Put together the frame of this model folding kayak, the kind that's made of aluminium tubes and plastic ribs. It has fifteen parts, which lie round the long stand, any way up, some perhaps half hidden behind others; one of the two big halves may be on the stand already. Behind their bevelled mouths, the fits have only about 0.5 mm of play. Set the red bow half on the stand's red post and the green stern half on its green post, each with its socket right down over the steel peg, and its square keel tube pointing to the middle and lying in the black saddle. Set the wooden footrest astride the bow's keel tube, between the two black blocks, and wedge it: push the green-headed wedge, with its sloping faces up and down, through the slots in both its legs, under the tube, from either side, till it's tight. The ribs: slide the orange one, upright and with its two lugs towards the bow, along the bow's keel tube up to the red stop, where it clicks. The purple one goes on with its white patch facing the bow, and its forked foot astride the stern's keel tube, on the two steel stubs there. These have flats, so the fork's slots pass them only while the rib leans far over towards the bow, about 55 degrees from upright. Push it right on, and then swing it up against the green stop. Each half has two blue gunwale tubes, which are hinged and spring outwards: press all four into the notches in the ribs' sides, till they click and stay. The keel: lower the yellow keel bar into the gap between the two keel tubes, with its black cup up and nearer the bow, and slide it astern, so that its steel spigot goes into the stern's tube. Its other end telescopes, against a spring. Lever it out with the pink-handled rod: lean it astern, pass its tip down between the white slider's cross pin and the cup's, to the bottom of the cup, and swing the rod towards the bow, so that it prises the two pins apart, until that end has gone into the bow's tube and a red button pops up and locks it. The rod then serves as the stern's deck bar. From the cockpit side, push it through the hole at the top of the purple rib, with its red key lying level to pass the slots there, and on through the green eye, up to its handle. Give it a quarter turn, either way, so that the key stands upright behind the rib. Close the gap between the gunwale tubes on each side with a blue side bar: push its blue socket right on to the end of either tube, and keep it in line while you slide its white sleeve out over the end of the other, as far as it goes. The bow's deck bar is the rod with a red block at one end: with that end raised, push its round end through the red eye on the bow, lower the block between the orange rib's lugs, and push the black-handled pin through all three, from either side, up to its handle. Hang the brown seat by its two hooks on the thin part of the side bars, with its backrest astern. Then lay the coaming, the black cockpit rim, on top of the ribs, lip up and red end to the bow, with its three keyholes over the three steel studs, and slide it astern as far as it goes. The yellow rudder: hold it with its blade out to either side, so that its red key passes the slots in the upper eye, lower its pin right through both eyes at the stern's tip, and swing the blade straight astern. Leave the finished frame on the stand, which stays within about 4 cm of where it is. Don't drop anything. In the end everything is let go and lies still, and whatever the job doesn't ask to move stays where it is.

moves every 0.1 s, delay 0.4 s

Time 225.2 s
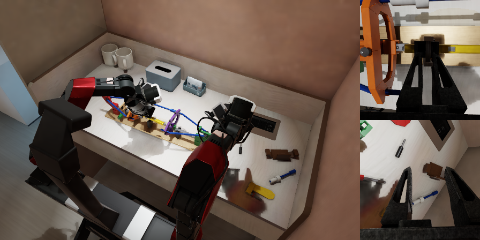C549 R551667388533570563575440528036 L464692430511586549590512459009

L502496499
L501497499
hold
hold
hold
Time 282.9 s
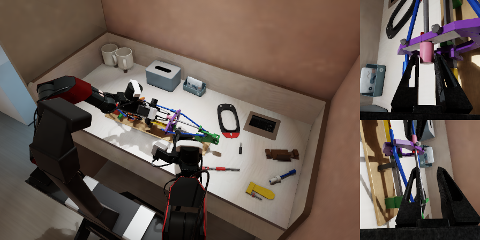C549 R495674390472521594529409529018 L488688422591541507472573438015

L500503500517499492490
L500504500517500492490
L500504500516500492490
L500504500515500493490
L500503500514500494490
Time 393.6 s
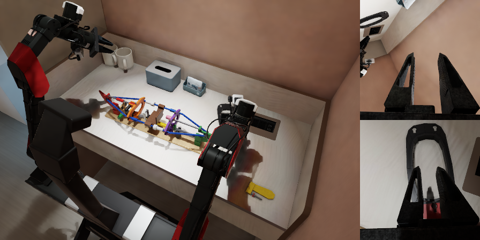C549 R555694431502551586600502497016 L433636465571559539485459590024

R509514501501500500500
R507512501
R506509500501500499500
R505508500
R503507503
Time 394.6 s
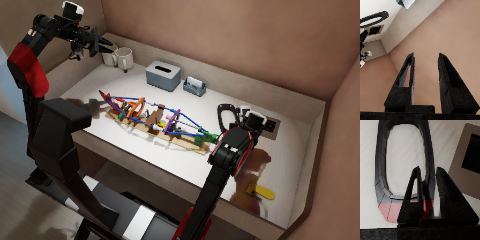C549 R563706431501550587600500498016 L433636465571559539485459590024

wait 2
R499504506501499499500
R499508510
R499509508
R499508507
R500506507
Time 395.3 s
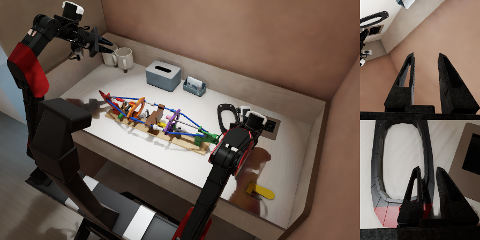C549 R563707433501549587600499499016 L433636465571559539485459590024

R500506508
R500505505499500499500
R500505505
R500504506
R499505505
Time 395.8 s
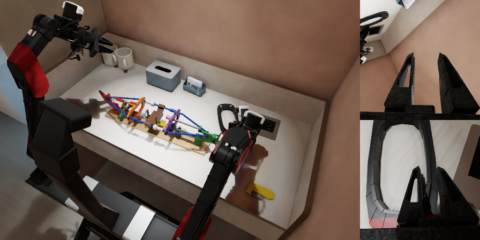C549 R563711437501549587600499499016 L433636465571559539485459590024

R499505503
R500503503
R500502502
hold
hold
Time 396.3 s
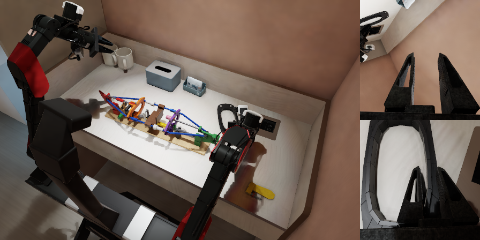C549 R563712439501550587600498499016 L433636465571559539485459590024

hold
hold
R500500500500500501484
R500500500500500501484
hold
hold
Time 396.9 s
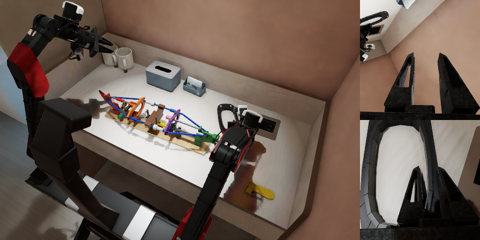C549 R563713439502550587600498499016 L433636465571559539485459590024

hold
R500490500500500499496 L511509506
R500480501 L522517511
R495472505501498495496 L524522510
R493464511504497490496 L522521509
R487462518506496486496 L514514506
R484463521506495483496 L509509503
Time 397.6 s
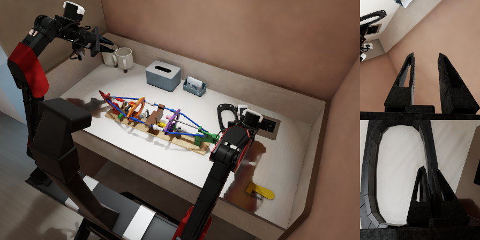C549 R563712439501551586600499499004 L436638467572557540484458589024

R487475515505496489496 L505505501
R486475514505497490496 L503502500
R485472516505497485496 L502502500
R486474515505497488496 L501502500
R482471515507497489496 L501502500
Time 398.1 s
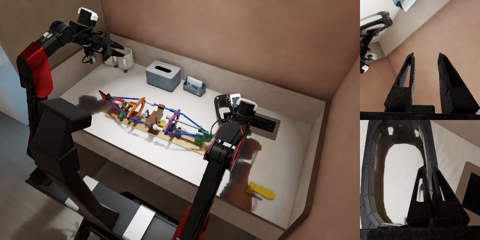C549 R557699446505546589598479505004 L442644470572558539485459590024

R483470515507498486496 L501502500
R484474512505498489496
R480471513506497489496
R481468513507497486496
R483470511506498488496
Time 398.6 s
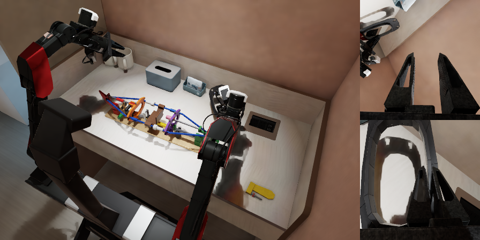C549 R551690452512538592591458506004 L442644470571558539485459590024

R479469510506498488496
R478466510507499487496
R478467510507498489496
R476466509507498488496
R476466508508499487496
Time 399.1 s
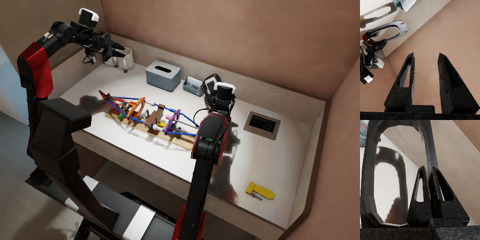C549 R543680457515529594580440506004 L442644470571558539485459590024

R475468507507499488496
R472469507507499488496
R471470508507500487496
R472474507507500489496
R470476507507500489496
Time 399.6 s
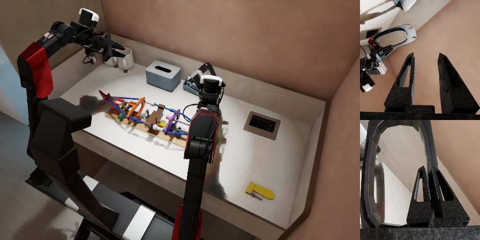C549 R532668462518517597566424501004 L442644470571558539485459590024

R470477506506500488496
R469477506506500489496
R468477504507501490496
R467478502507501489496
R464478501506501489496
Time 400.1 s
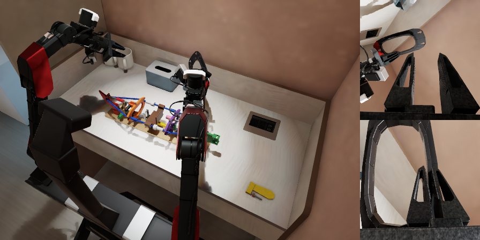C549 R519656465522504598548412493004 L442644470571558539485459590024

R463479499506502490496
R463479498506502490496
R462480498506502490496
R476486499505501495496
R475491498504501496496
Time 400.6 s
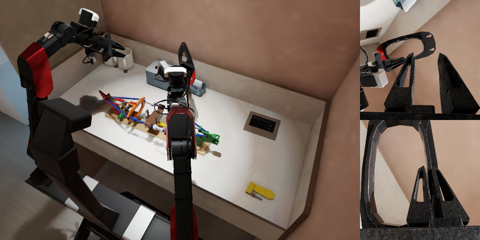C549 R503648465525491596529406484004 L442644470571558539485459590024

R472493496504504493496
R461492495504503492496
R456496494504502492496
R460499493504503493496
R461501493503504493496
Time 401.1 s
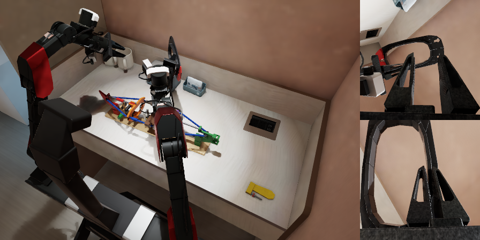C549 R490642464529481594515404476004 L442644470571558539485459590024

R474501496502502496496
R474501494502501497496
R473502490501504496496
R466501487502504496496
R471501491502501497496
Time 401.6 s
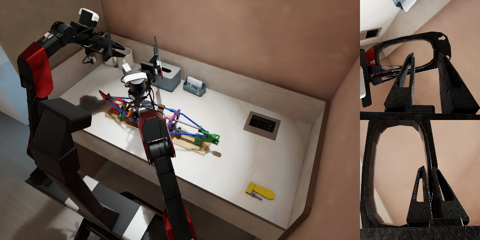C549 R471643461530474592501404473004 L442644470571558539485459590024

R478502492501501498496
R484502492500503498496
R483501492501502498496
R482500492
R487500494501501500496
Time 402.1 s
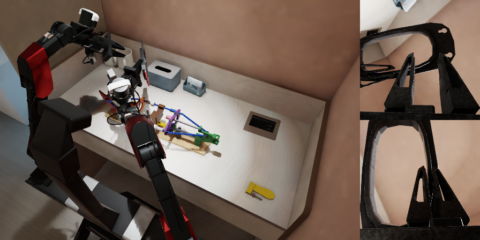C549 R460644457535472589492404472004 L442644470571558539485459590024

R492499495
R493499496501501499496
R493499496
R493499495
R493499495501501500496
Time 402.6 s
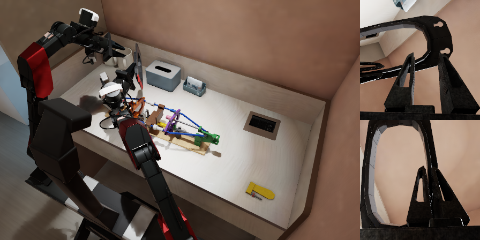C549 R453646454536471589489404473004 L442644470571558539485459590024

R494499495
R496498497
R498497498
R500497499
R500496499
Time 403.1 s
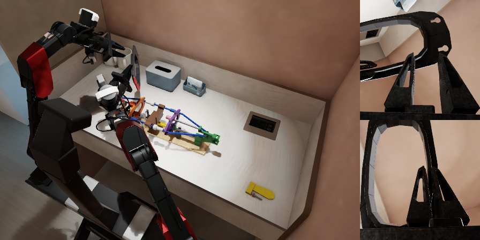C549 R450647452538470588487404473004 L442644470571558539485459590024

R500497499
R500497499
R500498499
hold
L505504503499500501500
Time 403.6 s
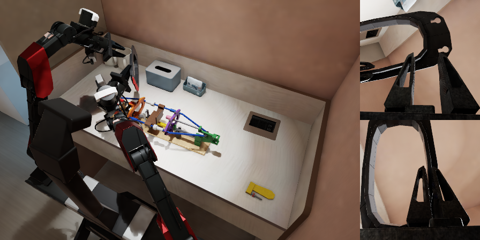C549 R450647452538470588487405473004 L442644470571558539485459590024

L509508506
L508508505
L507507503
L507506503
L507505502
L505505502
L505505502
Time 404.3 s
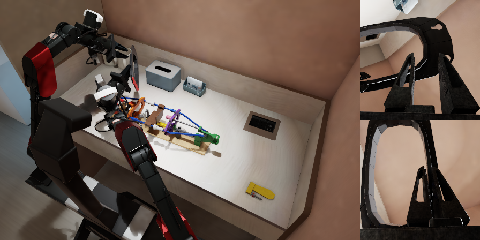C549 R450647452538470588487405473004 L445647472571559538485460590024

L505505503
L505505502
L504504502
L504502501
L502501501
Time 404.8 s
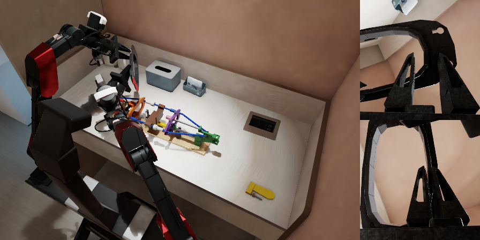C549 R450647452538470588487405473004 L447649473571559538485459590024

hold
hold
hold
hold
L500499500500501500476
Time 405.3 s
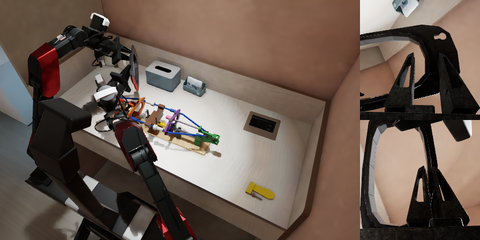C549 R450647452538470588487405473004 L449651474571560538485460590024

L500499499499501500476
L500500500500500500489
L500500501500500500495
L500500501500500500495
L500500500500500500495
hold
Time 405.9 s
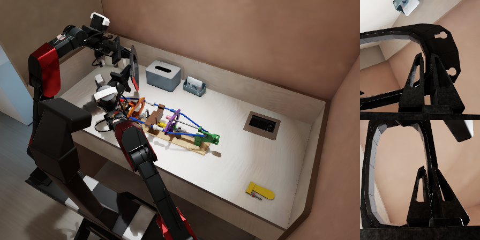C549 R450647452538470588487405473004 L449650474571560537486460591006

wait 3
R500500500500500499514
R500500500500500499512
R501500500500500500508
hold
hold
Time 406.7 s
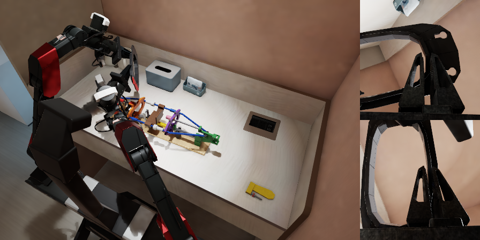C549 R450647452538470588487405473006 L449650474571560537486460591006

hold
R497501491
R493502482
R491493475501500501500
R492482472
R500469476503499502500
R507461481504499503500
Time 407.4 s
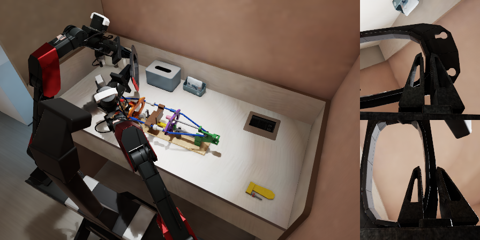C549 R449647449538470587487405473015 L449650474571559538486460591006

R509464485503500502500
R518469493
R526473499
R529477502500502500500
R532483505499503499500
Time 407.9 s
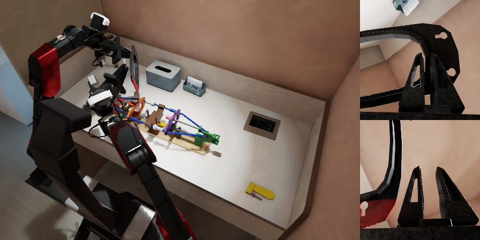C549 R449635439538467587490406469015 L449650474571560537486460591006

R534490509498502498500
R539493511497502498500
R527495507497502499500
R526495505497502499500
R530497506496500499500
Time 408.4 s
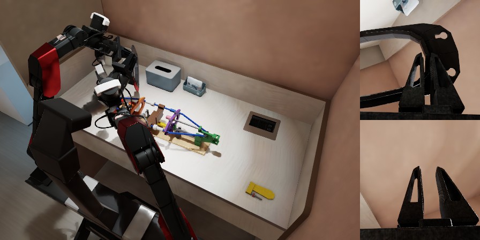C549 R461626441538467587488405470015 L449650474571560537486460591005

R540496507496502499500
R532496504497503499500
R529498502497501500500
R532501503495500500500
R541500503494502499500
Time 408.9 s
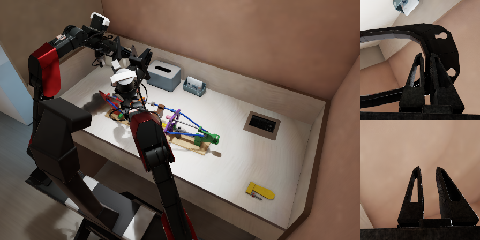C549 R476624445539472588485404476015 L449650474571560537486460591005

R531498501496502500500
R529499498496502501500
R532502498495501501500
R541502497494502501500
R531501497496502501500
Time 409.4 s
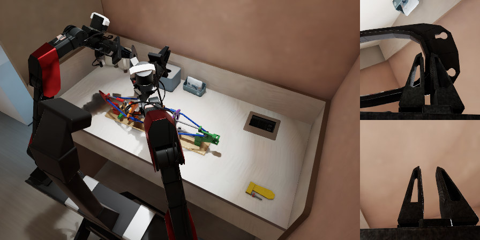C549 R491624447540477589484403482015 L449650474571560537486460591005

R529501494496502502500
R531505493495501503500
R540505491494503503500
R530502492496502502500
R527503490496502502500
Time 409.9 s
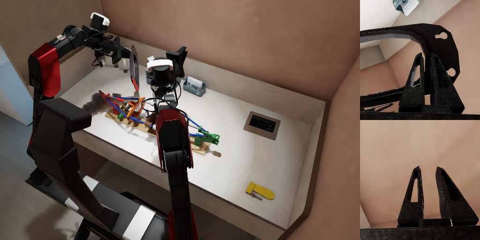C549 R504625446540485590486401490015 L449650474571560537486460591005

R530506488494502504500
R538507485493503504500
R528503488496502503500
R526504486496502504500
R527509484494502505500
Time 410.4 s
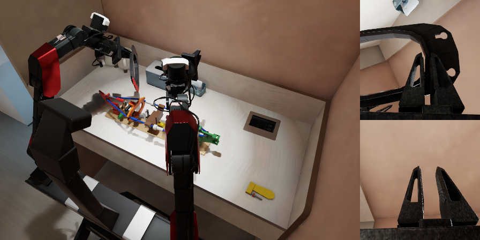C549 R517627443543494590490401498015 L449650474571560537486460591005

R535509480494503506500
R525505485496502504500
R523505482496503504500
R524509479495502506500
R531511475494503508500
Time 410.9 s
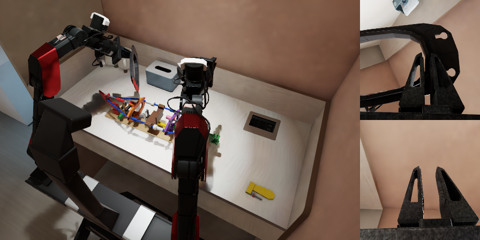C549 R533631436545507589499400508015 L449650474571560537486460591005

R523506481496503505500
R520506479497503505500
R520510475496503508500
R526512470494505509500
R518506478496503506500
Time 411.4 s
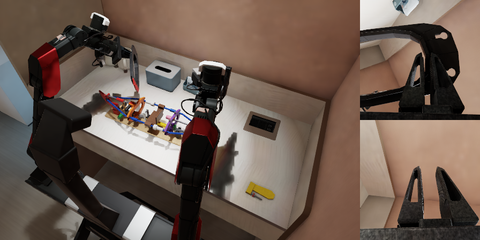C549 R544635429546517587507401515015 L449650474571560537486460591005

R516506477497503506500
R517510472497504509500
R520512466495505510500
R514507476497503506500
R511507475498504507500
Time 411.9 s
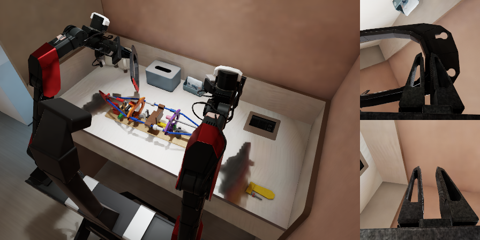C549 R553639418547529584520405522015 L449650474571560537486460591005

R511511469497505511500
R513513463496506512500
R509506475498504507500
R507507475498504507500
R505511469497505511500
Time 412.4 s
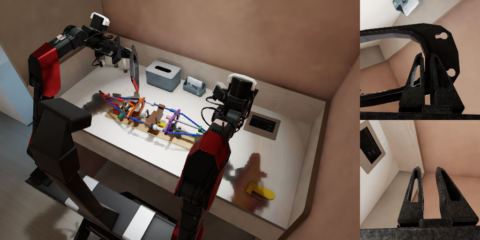C549 R560645405546542578537411526015 L449650474571560537486460591005

R507512463497506512500
R504510463498506512500
R502510461498507513500
R500509466499507512500
R503514472498507512500
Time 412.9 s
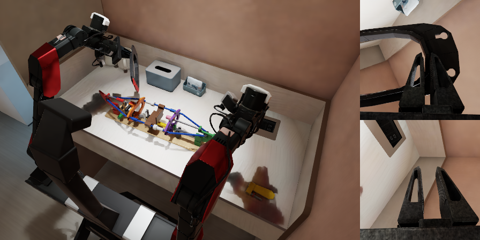C549 R563650391543553573553420527015 L449650474571560537486460591005

R504521477497506513500
R504517484498504509500
R507516495498503506500
R509516503498502505500
R510517505497501504500
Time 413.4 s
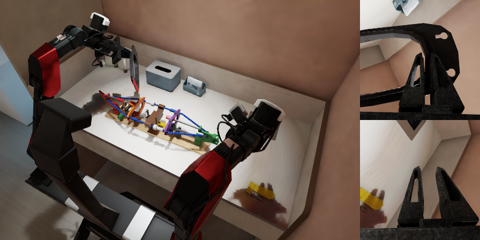C549 R564655376538563568571433522015 L449650474571560537486460591005

R509515505498501503500
R508512504499501503500
R506509503
R506509503
R506508503499500501500
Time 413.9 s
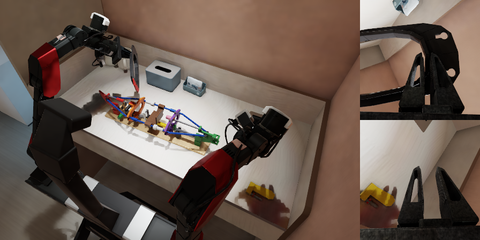C549 R567661376535568565576439522015 L449650474571560537486460591005

R505509503
R505508503498500502500
R504505502
R502504501
R501502500
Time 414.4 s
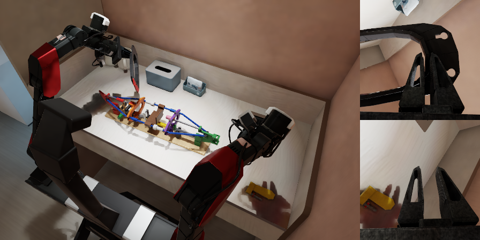C549 R569665378534569564578441523015 L449650474571560537486460591005

hold
hold
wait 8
L503498493505504503496
L506495486510507506496
L509494480512509508496
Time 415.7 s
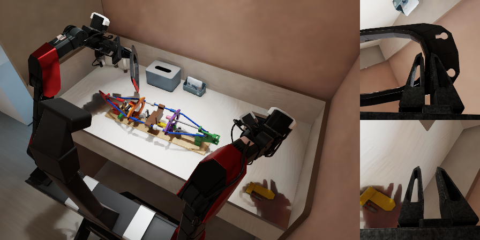C549 R570667378532570563578443524015 L449650474571560537486460591005

L510492477513510508496
L510493478514510508496
L509492478514510508496
L508492478514510509496
L508493478514511509496
L507492477514511508496
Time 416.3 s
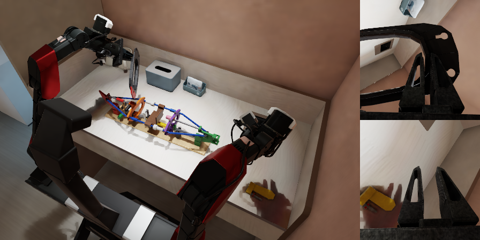C549 R570667378532570563578443524015 L453649466568562540506441581005

L506491478514510508496
L506493478513510509496
L507496479513510509496
L509499482513511509496
L510502483513511509496
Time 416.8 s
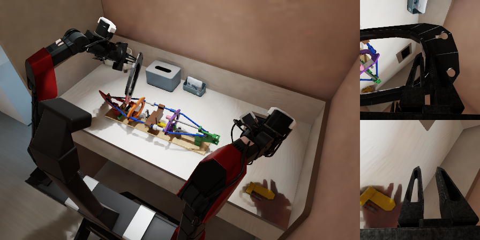C549 R570667378532570563578443524015 L456647458565563543528428563005

L511505485512510510496
L511505485512510510496
L512504485512511510496
L512505485512511511496
L512506485512510511496
